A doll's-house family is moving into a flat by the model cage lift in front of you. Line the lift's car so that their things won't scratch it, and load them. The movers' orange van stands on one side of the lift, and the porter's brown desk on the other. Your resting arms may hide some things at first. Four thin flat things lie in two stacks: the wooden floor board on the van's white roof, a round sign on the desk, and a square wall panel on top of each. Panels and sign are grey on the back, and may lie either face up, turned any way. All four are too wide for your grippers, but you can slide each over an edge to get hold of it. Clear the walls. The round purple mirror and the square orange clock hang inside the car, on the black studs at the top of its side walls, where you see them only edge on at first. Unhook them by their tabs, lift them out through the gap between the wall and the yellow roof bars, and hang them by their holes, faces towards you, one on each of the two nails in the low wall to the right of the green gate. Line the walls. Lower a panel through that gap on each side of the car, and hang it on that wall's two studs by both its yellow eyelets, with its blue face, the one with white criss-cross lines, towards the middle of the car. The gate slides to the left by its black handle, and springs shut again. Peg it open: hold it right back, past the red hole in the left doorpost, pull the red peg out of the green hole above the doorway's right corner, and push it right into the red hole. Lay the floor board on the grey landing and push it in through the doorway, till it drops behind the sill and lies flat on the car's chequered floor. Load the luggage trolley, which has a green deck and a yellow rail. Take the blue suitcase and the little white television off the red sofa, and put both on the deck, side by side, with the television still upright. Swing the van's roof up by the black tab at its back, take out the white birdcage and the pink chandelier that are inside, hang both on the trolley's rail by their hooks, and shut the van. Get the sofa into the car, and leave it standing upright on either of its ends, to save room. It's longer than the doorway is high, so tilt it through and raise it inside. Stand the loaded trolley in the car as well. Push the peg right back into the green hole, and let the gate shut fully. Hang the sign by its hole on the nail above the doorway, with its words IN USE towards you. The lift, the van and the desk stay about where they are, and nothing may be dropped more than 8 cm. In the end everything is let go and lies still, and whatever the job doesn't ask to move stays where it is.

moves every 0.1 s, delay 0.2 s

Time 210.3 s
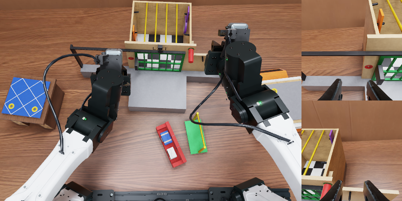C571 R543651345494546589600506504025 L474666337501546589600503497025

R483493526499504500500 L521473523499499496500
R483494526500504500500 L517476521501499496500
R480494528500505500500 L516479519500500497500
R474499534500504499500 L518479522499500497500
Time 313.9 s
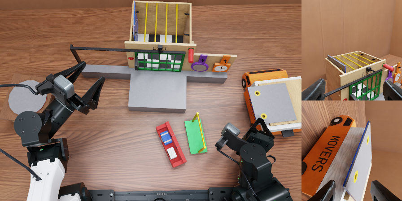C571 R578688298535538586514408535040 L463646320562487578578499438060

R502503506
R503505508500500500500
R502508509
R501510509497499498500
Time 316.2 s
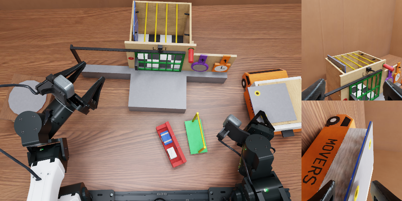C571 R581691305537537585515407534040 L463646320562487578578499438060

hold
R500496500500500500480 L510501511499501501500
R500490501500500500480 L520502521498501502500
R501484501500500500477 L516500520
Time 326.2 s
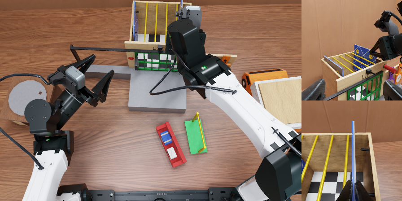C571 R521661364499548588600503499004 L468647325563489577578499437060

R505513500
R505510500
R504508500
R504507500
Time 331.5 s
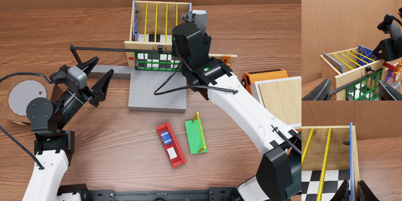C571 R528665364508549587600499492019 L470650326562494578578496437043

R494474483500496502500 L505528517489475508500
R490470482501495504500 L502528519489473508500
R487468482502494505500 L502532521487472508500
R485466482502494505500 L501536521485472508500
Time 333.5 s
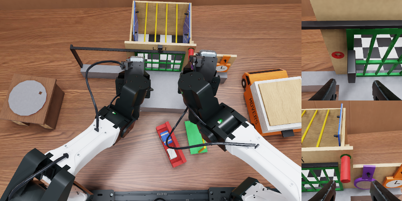C571 R531665337506541591600501493039 L487687342505548588600501494037

R491520508495496499500 L497500503
R491521510495496499500 L497500503
R492521510495495499500 L496500503
R491519507495495499500 L496500502
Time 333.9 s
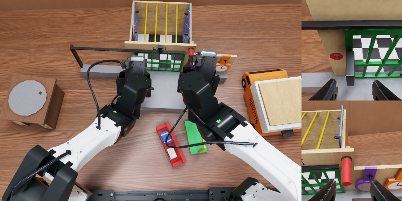C571 R531665338506540591600502492039 L488687343505548588600500494037

R490518505494494499500 L497500502
R489518503494494499500 L497500502
R490517503494494499500 L497500502
R490517503495494499500 L497500502
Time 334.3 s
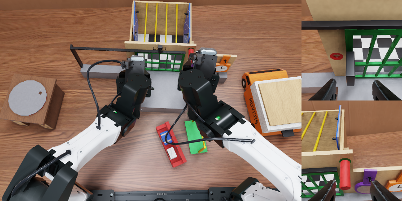C571 R531666340507540591600502491039 L488687343505548588600500494037

R490517503495494499500 L497500502
R490517502495494499500 L497500502
R490517502494495498500 L497500502
R490517502494495499500 L497500502
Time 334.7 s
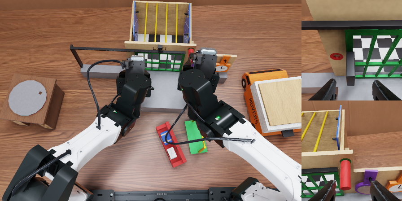C571 R531666340507540592600502492039 L488687343505548588600500494037

R490516503495495499500 L498500501
R490516503495495499500
R490516503495495499500
R490516503495495499500
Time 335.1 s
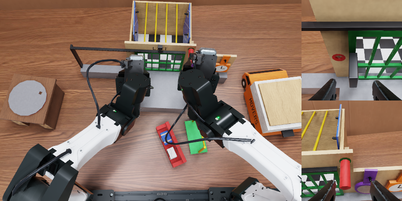C571 R531666340507540591600502492039 L487687343504547588600501495037

R490516502495495499500
R490516502495495499500
R490516502495495499500
R490516503495495499500
R490516503495495499500
R491513502495495499500
R492510501496495500500
R492509501497496500500
R493509501497496499500
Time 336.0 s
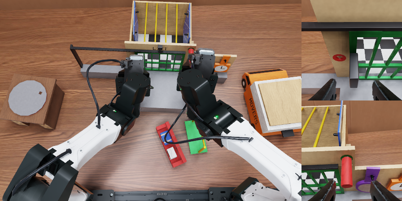C571 R530668340506541591600501493039 L487687343504547588600501495037

R494509501497496499500
R493509501497496499500
R494509501497496499500
R493511505496496500500 L500502504
R493514509496496500500 L501504508
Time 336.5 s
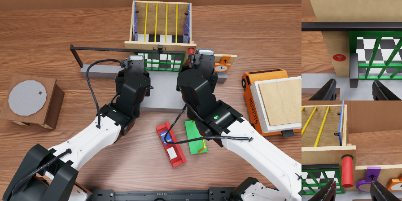C571 R530668340506542591600501493039 L487687343504547588600501495037

R493516512496496499500 L501506511499499499500
R492515514497495499500 L501506512
R491510510497495500500 L502503509
R491510509497495500500 L502502508
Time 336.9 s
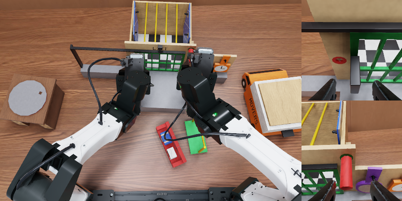C571 R530670342506543590600501493039 L487689346502548588600501497037

R491508510497495500500 L503502507
R491508511498496500500 L503503508
R491507512498495501500 L503503505
R490505512498495501500 L503501503
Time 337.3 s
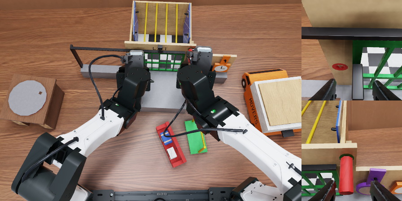C571 R530673344506544590600499494039 L486690349501547588600500498037

R491505513498495501500 L503500501
R490502511499495501500 L503499501
R489498509500496502500 L503500501
R489497507500496502500 L503500501
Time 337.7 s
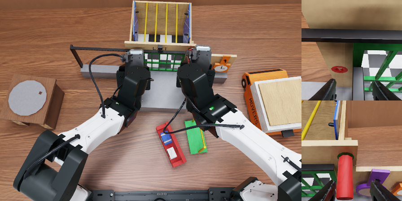C571 R531676345506545589600499494039 L486690349502548588600500498037

R490497507500496502500 L503500501
R490497507500496502500 L503500501
R490497507500496502500 L503500500
R490497507500496502500 L503500500
R490497507500496501500 L502500500
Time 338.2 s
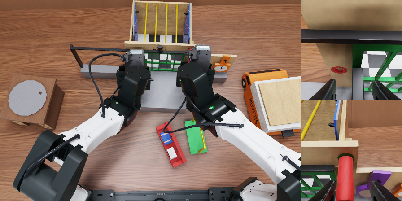C571 R530676346505545589600499495039 L487690350502548588600500498037

R490498506499496501500
R490498506499496501500
R490497507500496502500
R490497507499496502500
R490497506499496502500
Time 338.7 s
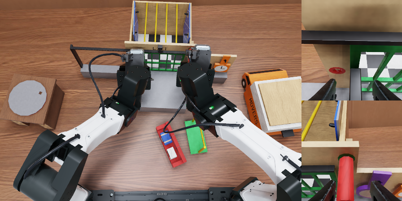C571 R530676346505545589600499495039 L487690350503548588600499497037

R490497506500497502500
R491498506499497501500
R491498506499497501500
R491498506499497501500
R491498506499497501500
R491499506499497501500
R492499504500497501500
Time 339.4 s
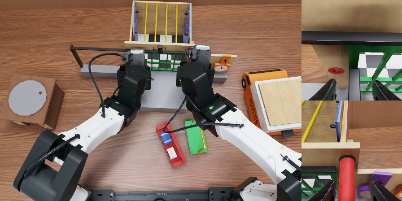C571 R530675346505545589600499495039 L487690350503548588600499497037

R493499504500497501500
R493500503499497501500
R493500503499497501500
R493499504500497501500
R493499503500497501500
R493500503499497501500
R493500503499497501500
R493499503500497501500
R493499504500497501500
R494500503499497501500
R494499503500497501500
R494499503500497501500
R494500503
R494500503
R494500503
R494500503
R494500503
R495500503
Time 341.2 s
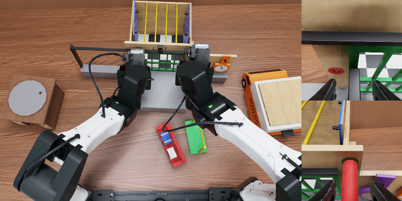C571 R529675347504545589600499496039 L487690350503548588600499497037

R495500503
R496499503
R497498503
R497497502
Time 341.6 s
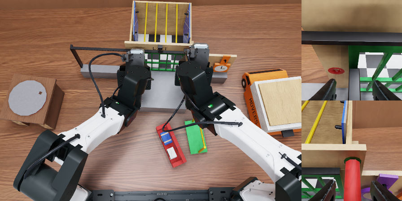C571 R529676347503546589600499497039 L487690350503548588600499497037

R497497502
R497497503
R498497502
R498497502
R498494503501500502500 L500501500
R499491503502501502500 L500501500501500501500
R499491503
R500493503
R500495502
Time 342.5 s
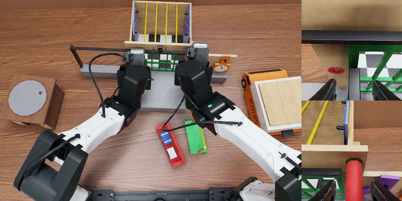C571 R528675347503545589600499497039 L487690350503548588600499496037

R500495502
R500495502
R500495502 L499502499
R500495502 L499502498
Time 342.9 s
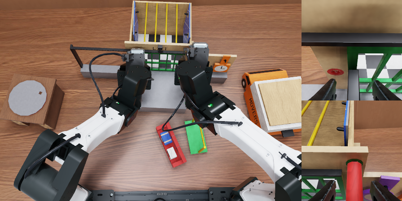C571 R528675347502545589600500497039 L487690350504547588600500496037

R500495502 L499503498
R501497501 L499503498
R501498501 L499503498
L499503498
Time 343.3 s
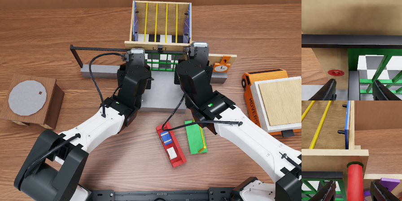C571 R528674348502545589600500497039 L487690350503547588600500496037

L499503498
L499503498
L499503498
L499503498
L499503498
L499502499
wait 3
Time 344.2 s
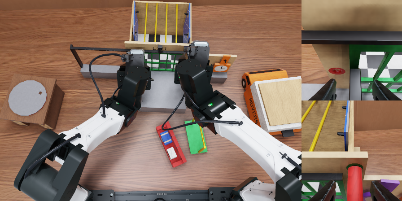C571 R528674348502544590600501497039 L487690350503547588600500497037

R500500500500500500460 L500501499499500500474
R500500500500500500460 L500501499499500500474
R500500500500500500486 L500500500500500500488
R500500500500500500486
R500500500500500500486
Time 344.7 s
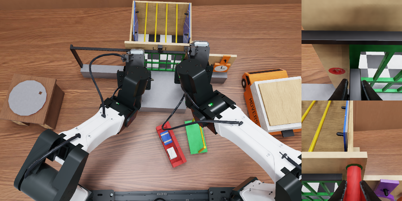C571 R528674348503544590600501497014 L487690350503547588600500497012

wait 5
R499500492 L487500500
R499501485 L473500500
R500501478 L462498501
R501501472 L454496502
R500501466 L452496502
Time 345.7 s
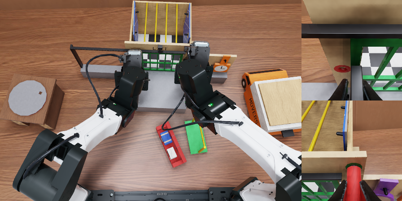C571 R528674347503545589600501496014 L484692350504548588600500495012

R500501463 L451496501
R501502472 L450495501
R503507483 L449495501
R490517491 L453495501501498502500
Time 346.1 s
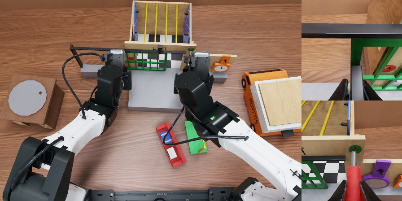C571 R527672339502543590600502497014 L471692350506548588600498494012

R475523492497499498490 L457495501501498502500
R467527493497499498490 L462495501501498502500
R463522497 L464495501501497502500
R461514499 L464495500501497502500
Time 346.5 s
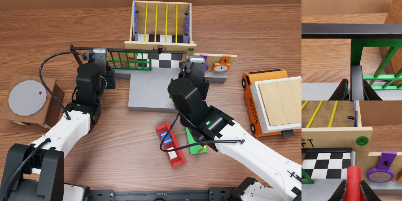C571 R523675336502544590600501497014 L459692351507548587600498493012

R459512500 L463494500502497502500
R472509499 L471494500502497501500
R472510498 L471494499501497501500
R468510499 L469495500501497501500
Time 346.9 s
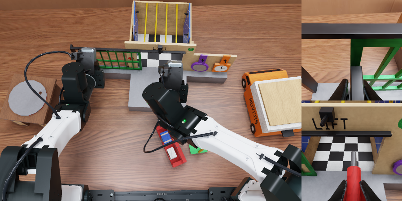C571 R510681336502546589600500498014 L451692351507549587600499493012

R460515498 L465494500501497501500
R472513497 L472494500501497501500
R473513497 L481494500501497501500
R469513497 L487494501501497501500
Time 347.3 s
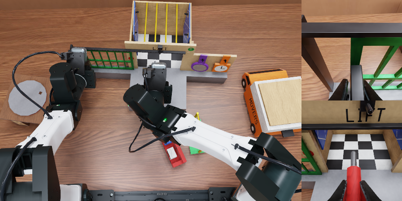C571 R500684337502545589600501497014 L444692351507548587600498493012

R462516497 L489495501501497501500
R473515495 L489495501501497501500
R478513498 L489495501501497501500
R480510500 L490495501501497501500
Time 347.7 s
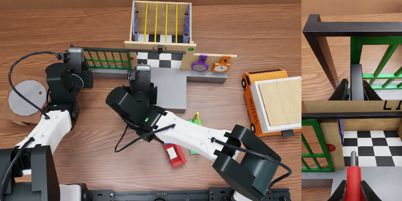C571 R489688337502544590600502497014 L442692351507548587600499493012

R478511500 L490495501501497501500
R485510502 L490495501501497501500
R492508504 L490495501501497501500
R496506506 L490495501501497501500
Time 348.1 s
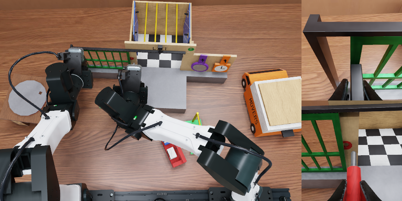C571 R483690339502544590600502496014 L442692351507548587600499493012

R498506504 L491495501501497501500
R498506504 L493495501
R500506506 L495495501
R500506508 L496495501
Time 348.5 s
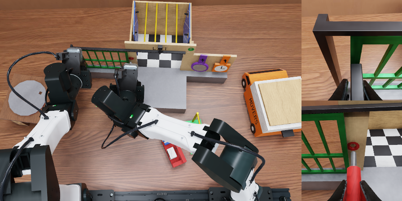C571 R481691340502544590600503496014 L441692351505548588600499494012

R500507509499498497490 L496495501
R499508506498498497490 L496495501
R498508503498498497490 L497495501
R497508500498497497490 L498495501
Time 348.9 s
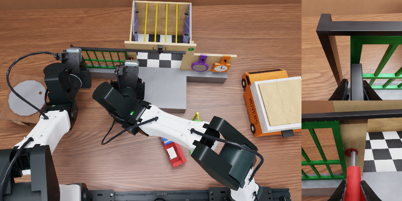C571 R481690343503543590600504495014 L441692351505548588600499495012

R498509499498497497490 L499495501
R498509499498497497490 L499495501
R498509499498498497490 L500495501
R499509499498498497490 L500495502
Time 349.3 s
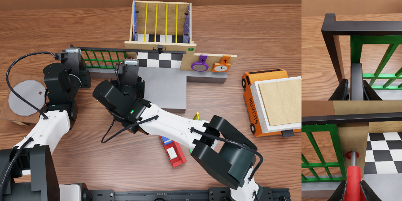C571 R481690344502543590600504495014 L440692351504548588600500496012

R499509499498498497490 L500495502
R499509499498498497490 L500495502
R499509499498498497490 L500495502
R499509499498498497490 L500495502
R499509499498498497490 L500495502
R499508499498498497490 L500495502
R500506499 L501495502
R500503499 L501495502
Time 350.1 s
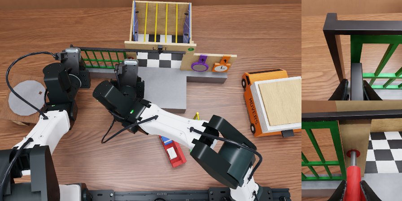C571 R481691344502543590600503496014 L440692351504549587600500496012

R501502499 L501496501
R501502499 L501496501
R501502499 L501495501
R501502499 L501496501
R501502499 L501496501
R501502499 L501496501
R501502499 L501496502
R501502499 L501496502
R501502499 L501496501
R501502499 L501496501
R501502499 L501496501
R501503500 L501496501
R502504501 L501496502
R502504501 L501496501
R502504500 L501496501
R502504500 L501496501
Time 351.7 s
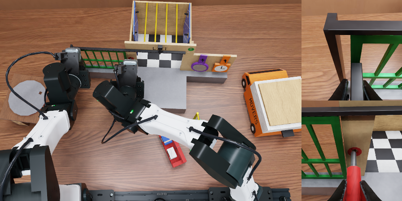C571 R481692344502544590600502497014 L440692351503549587600500496012

R502503500 L501496501
R502503500 L501496501
R502504500 L501497501
R502504499 L501498501
R502504499 L501498501
R502503499 L501498501
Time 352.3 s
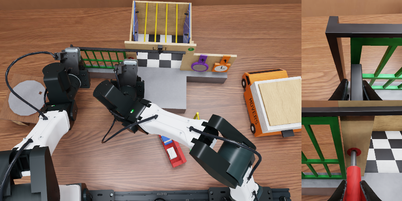C571 R481692344502544590600501498014 L440691351503548588600500496012

R502503499 L501498501
R502503500 L501498501
R501503499 L501498501
R502503499 L501498501
R502503500 L501499501
R501503500
R502503499 L501499501
R501503499
R501504499
R501503499
R502503500
R502503500
R501503500
R501503499
R501503499
R501503499
R501503499
R501503499
R501503500
R501503500
R501502500
R501502500
R501502502
R501501503
R501501503
R500501503
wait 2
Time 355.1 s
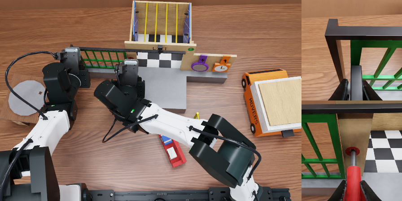C571 R481692344502545589600501497014 L440691351504548588600500496012

hold
R499498501
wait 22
R500500503
R500500506
R501500508
R502501509
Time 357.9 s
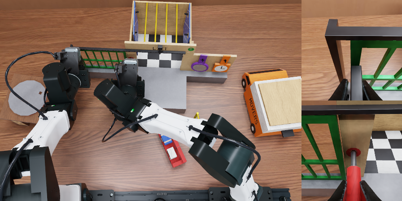C571 R481692345502545589600501497014 L440691351504548588600500496012

R501500509
R500500509
R500500509
R501500509
